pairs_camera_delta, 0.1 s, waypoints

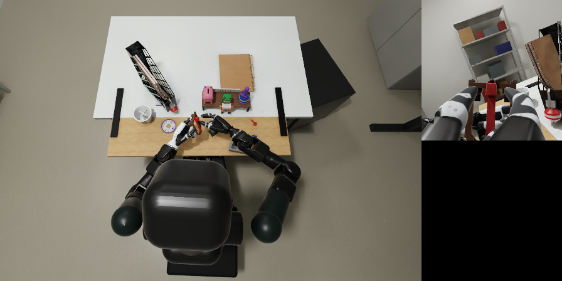R -44 -99 975, -97 -22 -12, 9 -77 63, 32, tips 8 46 211, 14 92 203, -3 55 138, -25 64 135, -47 75 136. L -70 -77 1010, 68 -44 -59, 7 -77 64, 72, tips 4 29 178, 14 148 185, 25 88 133, 47 96 126, 69 107 120. Camera 1120, 1 -32 -95

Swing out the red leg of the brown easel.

R: position x=-16 y=-2 z=+0 rotation rx=-0.9 ry=+0.5 rz=+0.0 grip=-3 thumb thumb_x=+0 thumb_y=+0 thumb_z=+0 index index_x=+0 index_y=+0 index_z=+0 | L: position x=+0 y=+0 z=+1 rotation rx=+0.5 ry=-0.4 rz=+0.0 grip=-46 thumb thumb_x=+0 thumb_y=+0 thumb_z=+0 index index_x=+0 index_y=+0 index_z=+0
